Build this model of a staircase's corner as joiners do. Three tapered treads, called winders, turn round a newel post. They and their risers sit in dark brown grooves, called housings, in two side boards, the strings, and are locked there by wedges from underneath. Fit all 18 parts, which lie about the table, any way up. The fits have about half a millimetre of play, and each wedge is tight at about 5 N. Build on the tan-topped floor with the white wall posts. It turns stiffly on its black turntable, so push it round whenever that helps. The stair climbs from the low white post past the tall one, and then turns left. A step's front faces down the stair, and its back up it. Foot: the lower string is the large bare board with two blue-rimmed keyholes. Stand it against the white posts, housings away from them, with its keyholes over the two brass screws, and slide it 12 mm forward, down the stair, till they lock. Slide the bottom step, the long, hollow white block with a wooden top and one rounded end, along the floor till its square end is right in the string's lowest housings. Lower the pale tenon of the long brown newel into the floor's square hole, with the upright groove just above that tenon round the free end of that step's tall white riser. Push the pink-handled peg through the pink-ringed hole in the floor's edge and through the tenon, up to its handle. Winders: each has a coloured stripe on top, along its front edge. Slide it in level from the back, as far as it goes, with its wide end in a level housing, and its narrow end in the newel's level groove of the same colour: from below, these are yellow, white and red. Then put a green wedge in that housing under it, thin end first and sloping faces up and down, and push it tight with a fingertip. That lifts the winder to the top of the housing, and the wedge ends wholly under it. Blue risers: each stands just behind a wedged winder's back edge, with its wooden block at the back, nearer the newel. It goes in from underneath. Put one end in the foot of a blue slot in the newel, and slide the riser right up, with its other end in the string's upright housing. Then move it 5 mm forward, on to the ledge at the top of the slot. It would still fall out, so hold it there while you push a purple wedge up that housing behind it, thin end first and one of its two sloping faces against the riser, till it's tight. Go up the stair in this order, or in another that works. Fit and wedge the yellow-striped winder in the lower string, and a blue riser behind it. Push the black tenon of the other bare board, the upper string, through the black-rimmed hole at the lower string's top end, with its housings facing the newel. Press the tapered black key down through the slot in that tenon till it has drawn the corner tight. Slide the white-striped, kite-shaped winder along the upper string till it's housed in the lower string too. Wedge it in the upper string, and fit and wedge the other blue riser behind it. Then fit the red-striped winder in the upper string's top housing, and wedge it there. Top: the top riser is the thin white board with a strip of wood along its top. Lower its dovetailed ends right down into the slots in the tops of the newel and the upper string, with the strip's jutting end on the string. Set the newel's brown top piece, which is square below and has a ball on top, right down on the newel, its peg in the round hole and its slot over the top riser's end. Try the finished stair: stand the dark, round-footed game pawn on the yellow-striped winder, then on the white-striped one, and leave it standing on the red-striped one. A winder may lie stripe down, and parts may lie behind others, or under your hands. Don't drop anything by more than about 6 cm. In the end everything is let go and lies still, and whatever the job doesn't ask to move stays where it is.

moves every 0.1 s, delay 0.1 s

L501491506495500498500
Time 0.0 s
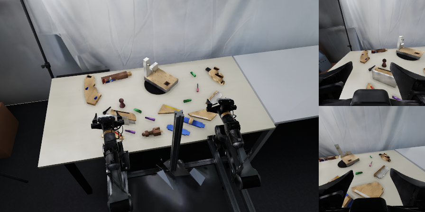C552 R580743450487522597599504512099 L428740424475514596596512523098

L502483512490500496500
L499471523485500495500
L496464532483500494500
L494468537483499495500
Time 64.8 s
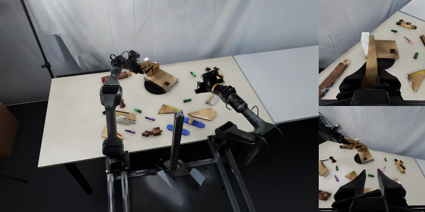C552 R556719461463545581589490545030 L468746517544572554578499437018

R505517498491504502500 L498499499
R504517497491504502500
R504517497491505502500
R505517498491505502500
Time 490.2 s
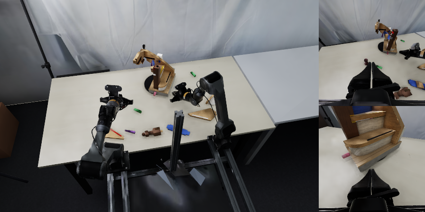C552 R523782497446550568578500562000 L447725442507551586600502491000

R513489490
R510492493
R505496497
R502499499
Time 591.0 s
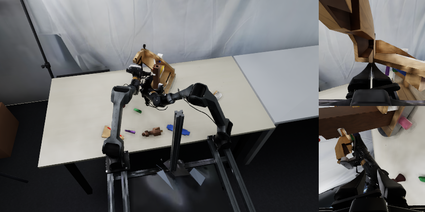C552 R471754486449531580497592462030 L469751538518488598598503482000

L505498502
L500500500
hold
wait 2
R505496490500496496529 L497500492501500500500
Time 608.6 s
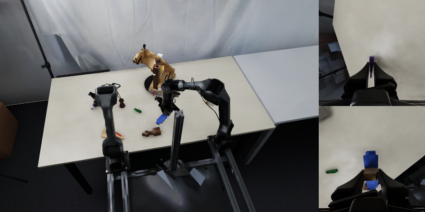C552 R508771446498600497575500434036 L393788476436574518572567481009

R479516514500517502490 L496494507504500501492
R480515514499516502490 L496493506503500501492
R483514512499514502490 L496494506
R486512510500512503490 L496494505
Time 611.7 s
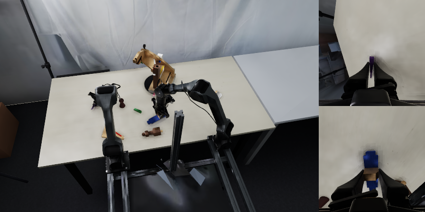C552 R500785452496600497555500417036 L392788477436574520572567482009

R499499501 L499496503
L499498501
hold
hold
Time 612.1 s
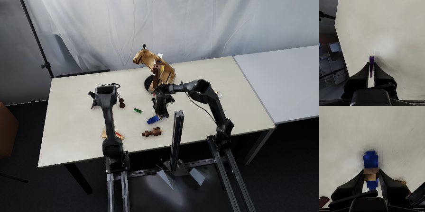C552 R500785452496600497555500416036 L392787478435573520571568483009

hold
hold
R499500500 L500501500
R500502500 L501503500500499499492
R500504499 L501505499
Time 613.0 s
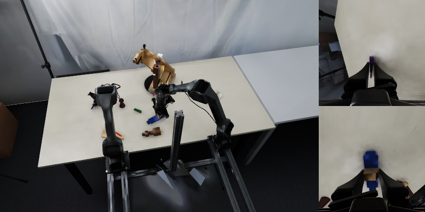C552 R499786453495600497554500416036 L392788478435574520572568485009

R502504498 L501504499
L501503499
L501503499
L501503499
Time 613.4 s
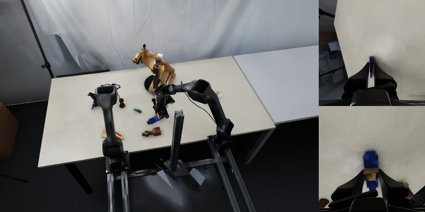C552 R499787453496600497554500416036 L392788478435573520572568486009

L501503499
L500503499
L500503499
L500503499
L500503499
R499500500 L500502500
R499500500500500501490 L500500500
R499500500500500501524
R499500501500500501524
R500499500500500500515 L501500499499500500514
hold
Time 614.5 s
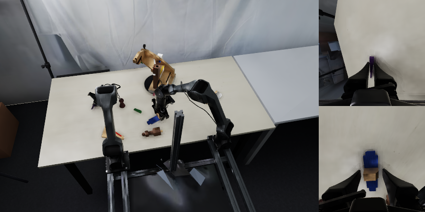C552 R500787453496600497554500416058 L392788478435573520572568485010

R499498501
R499498501 L503504498499500499492
R499498501 L503504498499500499491
R498498501 L503503498499500499495
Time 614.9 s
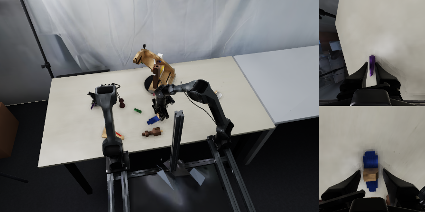C552 R500787452496600497554499416059 L391788478434573519572568485013

R498498501 L503501499
R498498501 L503501499
R498497501 L502501499
R499496501498500505500 L504498498
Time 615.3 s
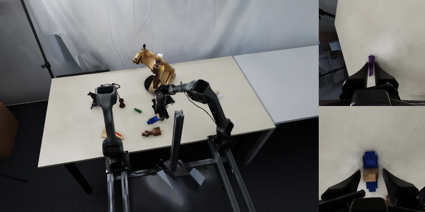C552 R500788452496600497554499416059 L391788478434573519572568485012

R499495501495500510500 L506495498501500498500
R500494501491500515500 L510491496
R500493502490500519500 L513487494
R499492502489500521500 L509483488497499496522
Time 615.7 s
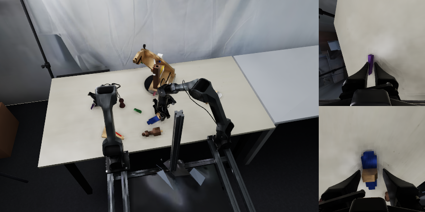C552 R500787452484598487553497415059 L393787477436574519573567485012

R499492502489499521500 L504481481493497493522
R498491502489499522500 L500484475489496488510
R498491502489499522500 L497488473488495485500
R499491501489499522500 L498495477490496482500
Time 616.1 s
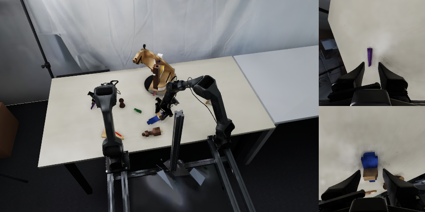C552 R499786453462589475553499415059 L395783471445583510580556481034

R500493499488499521500 L501501480491498480500
R502495498487498520500 L504503486495500478500
R502496498487498521500 L507503490497501477500
R502495498488499519500 L508500497501502477500
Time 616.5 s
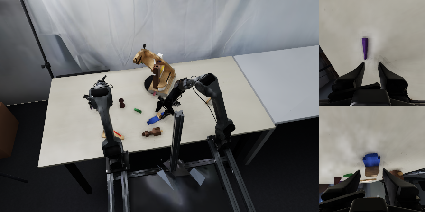C552 R499785453443574464553499415059 L395786465466594501592534479034

R502494499490499518500 L509496503505504477500
R501494498493499512500 L508492508508505478500
R501495498496499507500 L507489512511506479500
R501496498498500503500 L504484518515506482500
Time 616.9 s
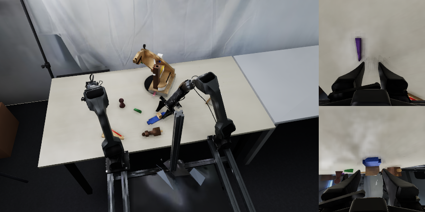C552 R500784453434562458554500416059 L397786466491599508597511477034

R501497498 L502481521517506484500
R502497498 L498483522518506487500
R502497498 L496487521517505491500
R502497498 L495490519515504493500
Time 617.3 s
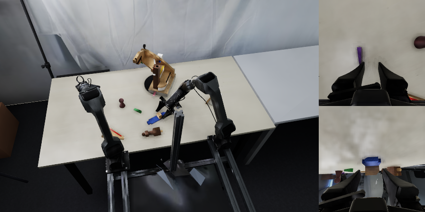C552 R500784453434562458553500415059 L397783472509597524596498472034

R501497499 L495494515511503496500
R501497499 L495496512509502498500
R501497499 L494497511508501499500
R501497499 L493498511508500500500
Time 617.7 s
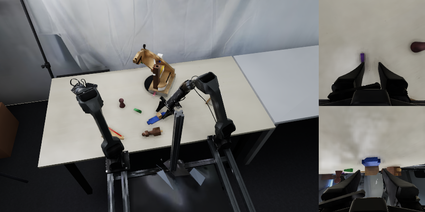C552 R500784453433562458553500415059 L396782475514593533595497469034

R501497499 L492499510508500499500
R501497499 L492499509508500499500
R501497499 L494498506506500500500
R501497499 L497498504504500500500
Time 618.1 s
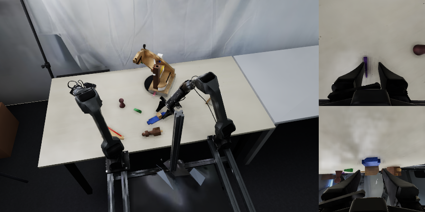C552 R500784453433562458553500415059 L394782478515590540595498469034

R500497499 L499498502
R500498499
hold
hold
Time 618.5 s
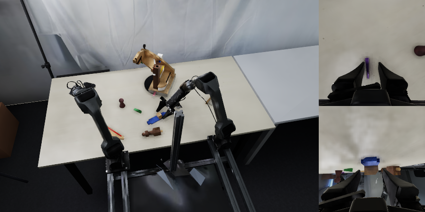C552 R500784453433561457553499415059 L394782479515590541595499468034

hold
hold
hold
hold
hold
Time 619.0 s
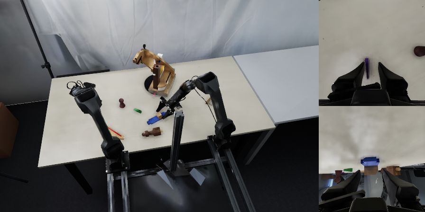C552 R500784453433561457553499415059 L394782479515590542595498469034

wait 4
R498501499 L499501500495499501500
R496502498 L498502500490498502500
R494503497 L495503500484497504500
R493505496 L496505499480497505500
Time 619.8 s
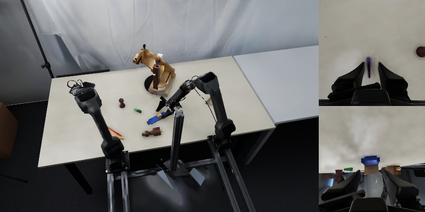C552 R500783453432560458553500415059 L392782479512592538596499471034

R495505497 L496506498477496505500
R497505499 L496507496476495506500
R499506500 L496509496480495505500
R499506500 L497510495485496504500
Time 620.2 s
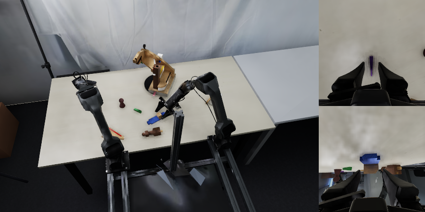C552 R498783452432560457553500415059 L390784479505599514597499476034

R499506500 L498509496490497503500
R499506500 L499509498494499502500
R499506500 L499508499496500502500
R499506500 L500508500
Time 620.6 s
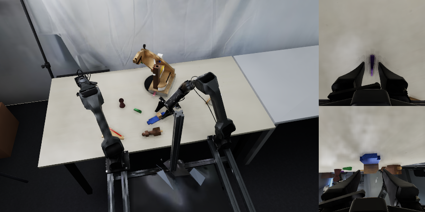C552 R498783452432560457553500415059 L390787478503600507598499478034

R500505501 L500506500
R500503501 L500503501
hold
hold
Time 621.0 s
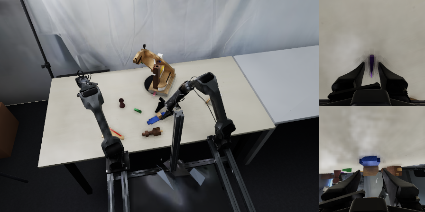C552 R498784452433561457553500415059 L390788478503600506598499478034

hold
hold
hold
hold
hold
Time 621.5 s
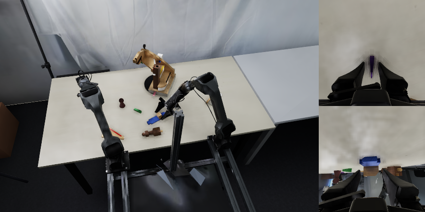C552 R498785452433561458553500415059 L390789478501600505598500478034

hold
hold
hold
L500500499500500499467
L500500499500500499467
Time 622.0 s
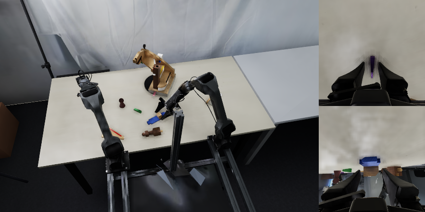C552 R498785452433561458553499415059 L390789479501600505598500478026

L500500499500500499482
L500500499500500500492
L500500499500500500492
L500500499500500499492
L500499500501500504492
L500497500502500509492
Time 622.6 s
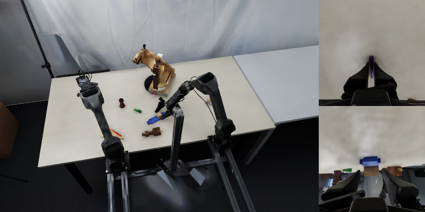C552 R498785452433561458553500415059 L390789479501600505598500478009

L501497499504499515492
L501496499506499520492
L500497500508500522492
L500497501508500522492
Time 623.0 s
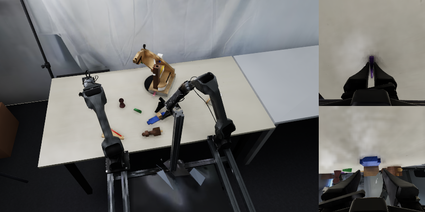C552 R498785452433561458553500415059 L391788478482598509596520479009

L499497501508500521492
L500497501508500520492
L500497501508500519492
L500497501507500518492
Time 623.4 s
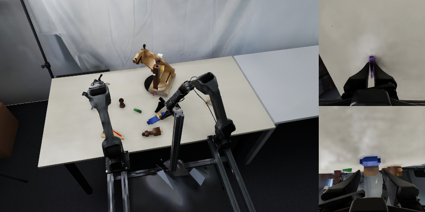C552 R498784452433561458553500415059 L391788477459590515588544480009

L500498501507500517492
L500498500507500517492
L501499500506500515492
L501500500505500514492
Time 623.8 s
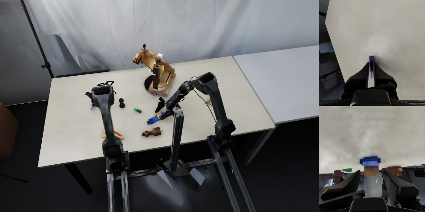C552 R498784452433561458553500415059 L391787479442579522577561484009

L500503497503499509492
L499505494501499506492
L498506493
L498506493
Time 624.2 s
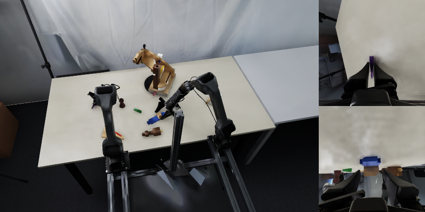C552 R498784452433561458553500415059 L392788479437573525572568486009

L499505494
L499505493
L499505493
L499505493
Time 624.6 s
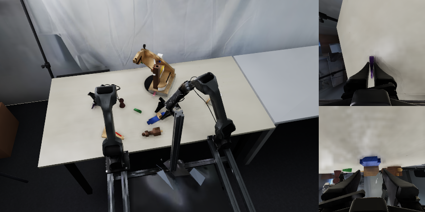C552 R498784452433561458553500415059 L392788479436572525572568486009

L499505493
L499505493
L499505493
L499505493
L499505493
L499504494
L499504494
L499504494
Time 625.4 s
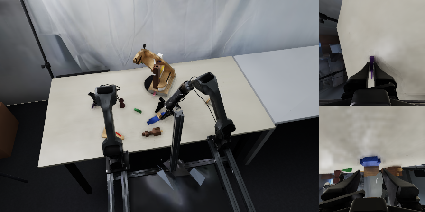C552 R498785452433561458553500415059 L392788479436572525571569485009

L500504495
L500504495
L499503495499499499514
L499503495
L500503496
L502506497499499498491
L502506497499499498491
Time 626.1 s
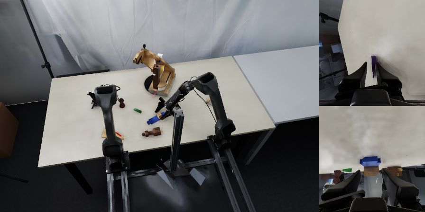C552 R498785452433561458553500415059 L391787479435572525570569485019

L501505497499499498495
L501503498
L501503498
L501503498
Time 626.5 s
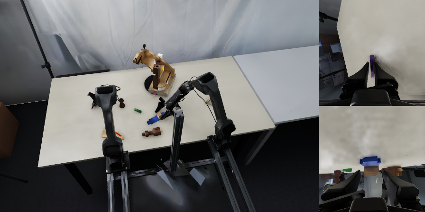C552 R498785452433561458553500415059 L391788478435572524571569485012

L504502499
L506502499
L508501499500500498500
L510500500
L512499501501501499500
L513499501
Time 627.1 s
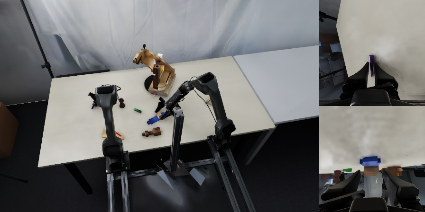C552 R498785452433561458553500415059 L393788478435572524571569485011

L513495500
L512490499
L509491499
L505491501
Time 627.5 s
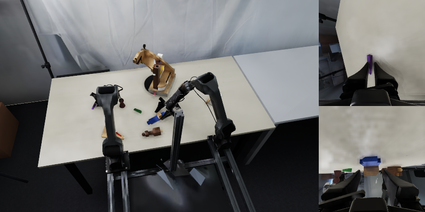C552 R498785452433561458553500415059 L396788478436573524572568485011

L502492502
L501492502
L500492502
L500492502
L500492502
L500492502
L500492502
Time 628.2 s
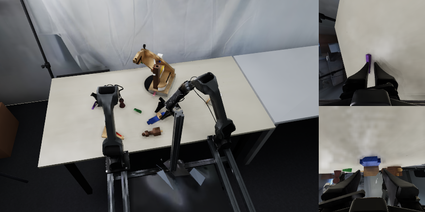C552 R498785452433561458553500415059 L397788477436573524572568485011

L500493502
L500496501
L501498501
hold
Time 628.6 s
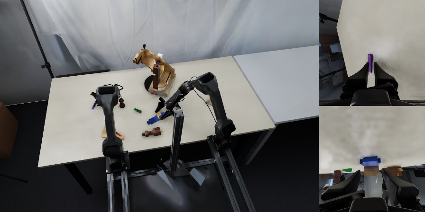C552 R498785452433561458553500415059 L397786478436573525572568485011

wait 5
L499498501501502494523
L498497501501503488523
L498497502503504482511
L497497503504505479500
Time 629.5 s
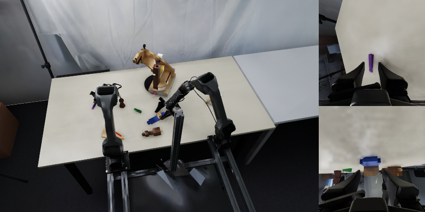C552 R498785452433561458553500415059 L396785477443578526577561484034

L498496506505506479500
L499496508506506480500
L499495510506506483500
L499495512507505485500
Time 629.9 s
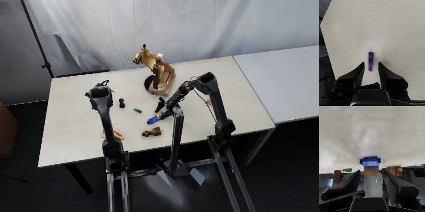C552 R498785452433561458553500415059 L395785476464588529589543482034

L497495511507505486500
L496495510507504487500
L495494510507504487500
L494493510507504487500
